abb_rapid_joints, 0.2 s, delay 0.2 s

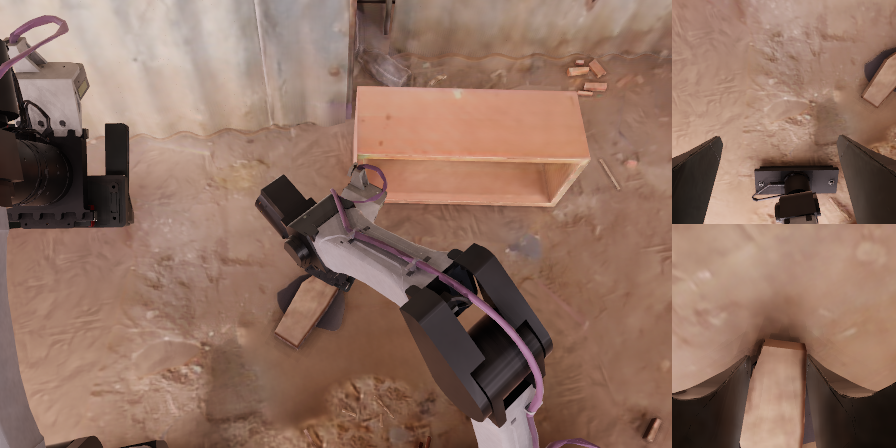R joints 41 118 80 -45 25 69, 325 -2 19, 38 -24 -90, -50 -86 2, 41. L joints 11 85 110 -87 6 9, 275 273 313, 47 -1 -88, 1 -100 2, 87. Camera -1 6 864, 43 -1 -90, 0 -100 1
T_ROB_R: MoveAbsJ [40.9,117.8,80.2,-44.5,25.3,69.4], vmax, fine, tool0;
T_ROB_R: g_MoveTo 40.7;
T_ROB_L: MoveAbsJ [11.1,85.5,109.7,-87.0,6.1,9.1], vmax, fine, tool0;
T_ROB_L: g_MoveTo 87.0;

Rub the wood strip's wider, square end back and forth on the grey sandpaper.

T_ROB_R: MoveAbsJ [39.2,111.6,80.5,-42.1,20.9,60.9], vmax, fine, tool0;
T_ROB_R: g_MoveTo 0.0;
T_ROB_L: MoveAbsJ [6.9,81.3,97.8,-78.4,8.5,2.9], vmax, fine, tool0;
T_ROB_L: g_MoveTo 83.8;
